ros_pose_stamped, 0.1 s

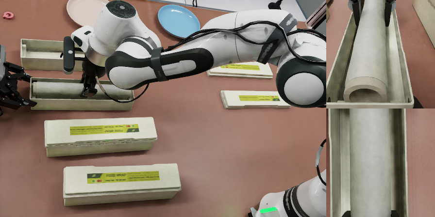R 452 72 57, 1 15 -99, 100 0 1, 42. L 449 217 31, 0 -87 -50, -100 0 0, 81. Camera -113 183 892, 48 -36 -80, -17 -93 32
right_pose: {position: {x: 0.4517, y: 0.0718, z: 0.0572}, orientation: {x: -0.704, y: -0.706, z: -0.057, w: 0.051}}
right_gripper: {position: 0.0421}
left_pose: {position: {x: 0.4486, y: 0.2175, z: 0.0314}, orientation: {x: 0.612, y: -0.612, z: 0.356, w: 0.352}}
left_gripper: {position: 0.0808}

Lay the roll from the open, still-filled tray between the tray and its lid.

right_pose: {position: {x: 0.4494, y: 0.0625, z: 0.1171}, orientation: {x: -0.704, y: -0.706, z: -0.053, w: 0.052}}
right_gripper: {position: 0.0023}
left_pose: {position: {x: 0.4485, y: 0.2175, z: 0.0311}, orientation: {x: 0.612, y: -0.611, z: 0.356, w: 0.353}}
left_gripper: {position: 0.0401}
